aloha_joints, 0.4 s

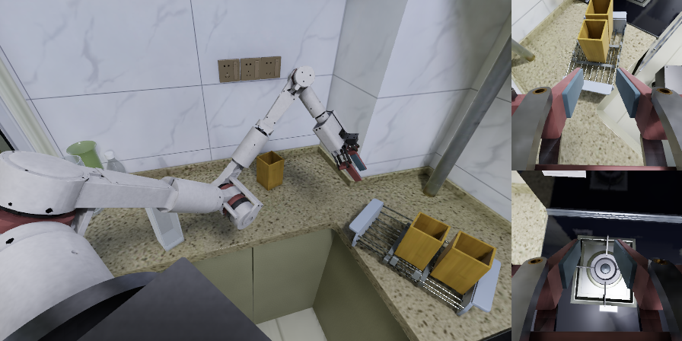R joints 142 -72 -87 -97 0 118 16, 656 -506 237, 48 -28 -83, -50 -86 0, 40. L joints -140 -89 103 -89 -48 106 48, 715 176 301, 21 -63 -75, -98 -15 -15, 39. Torso joints 601. Base. Head 41 37. Camera 94 36 728, 60 52 -60, 65 -76 0
[-2.435, -1.556, 1.792, -1.555, -0.842, 1.844, 0.831, 0.50, 2.486, -1.251, -1.522, -1.688, -0.004, 2.058, 0.282, 0.51, 0.601, 0.000, 0.000, 0.000, 0.709, 0.648]

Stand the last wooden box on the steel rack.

[-2.351, -1.497, 1.406, -1.494, -0.552, 1.664, 0.752, 0.52, 2.486, -1.251, -1.522, -1.688, -0.004, 2.058, 0.282, 0.52, 0.601, 0.000, 0.000, 0.000, 0.709, 0.648]
